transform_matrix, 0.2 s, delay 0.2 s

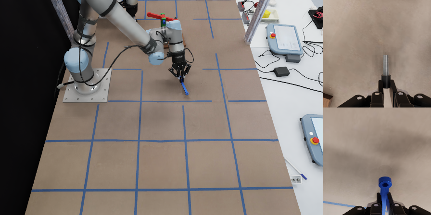R 547 -370 43, 16 -53 -83, 95 30 -1, 11. L 227 111 41, -12 -6 -99, -45 89 0, 13. Camera 426 -1138 1018, 0 51 -86, 100 -1 0
right matrix: -0.255 0.953 0.162 0.547 0.793 0.302 -0.529 -0.370 -0.553 -0.006 -0.833 0.043; gripper: 0.011
left matrix: -0.882 -0.454 -0.124 0.227 -0.450 0.891 -0.061 0.111 0.138 0.002 -0.990 0.041; gripper: 0.013

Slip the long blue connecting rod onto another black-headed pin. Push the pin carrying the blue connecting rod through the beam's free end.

right matrix: -0.248 0.959 0.134 0.513 0.904 0.279 -0.325 -0.322 -0.350 0.041 -0.936 0.175; gripper: 0.000
left matrix: -0.552 -0.831 -0.063 0.257 -0.820 0.555 -0.140 0.090 0.151 -0.026 -0.988 0.156; gripper: 0.000
